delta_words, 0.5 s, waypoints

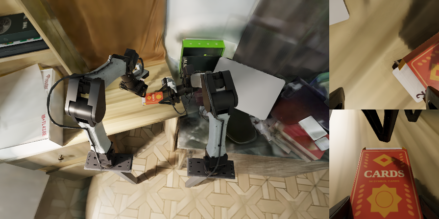R -12 801 486, -91 41 -10, -10 4 99, 62. L -128 780 500, 18 98 7, 85 -12 -51, 77. Camera 848, 1 89 46, 100 -1 0

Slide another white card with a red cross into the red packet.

R right 0 tipaway 0 close 22 L left 2 up 13 away 39 tipaway 2 ccw 40 tipleft 4 open 1
